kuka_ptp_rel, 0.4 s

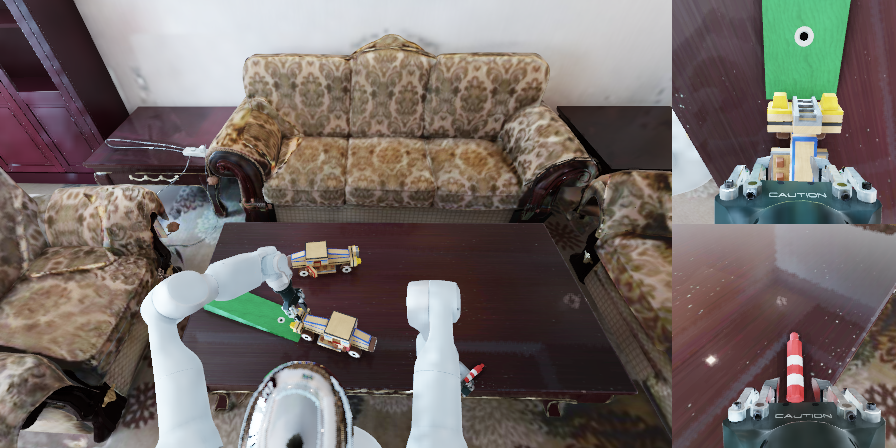R joints 41 82 -161 110 -122 45 -22, 390 -467 38, 42 -57 -71, -80 -60 0, 38. L joints -47 -68 111 -67 123 2 -57, 551 111 144, -11 -31 -95, 95 -32 0, 43. Camera -81 -59 1262, 70 4 -71, 3 -100 -3

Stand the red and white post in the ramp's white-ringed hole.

R: PTP_REL {A1 -1.36, A2 -2.82, A3 1.10, A4 -3.02, A5 -3.95, A6 0.74, A7 2.59}
R: GRIP(37.5)
L: GRIP(43.4)
